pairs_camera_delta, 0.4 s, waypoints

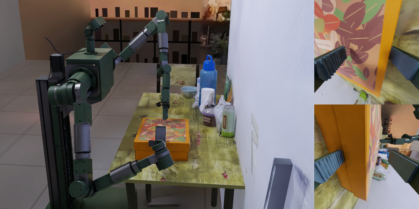R 22 176 1692, 6 6 100, 3 -100 6, 86. L 45 77 2028, -3 98 -18, 7 18 98, 81. Camera 835, 0 -94 -34

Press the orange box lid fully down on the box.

R: position x=+0 y=+11 z=+4 rotation rx=+0.3 ry=+0.2 rz=+0.1 grip=-1 | L: position x=+0 y=+0 z=+0 rotation rx=-0.1 ry=-0.4 rz=+0.0 grip=-8
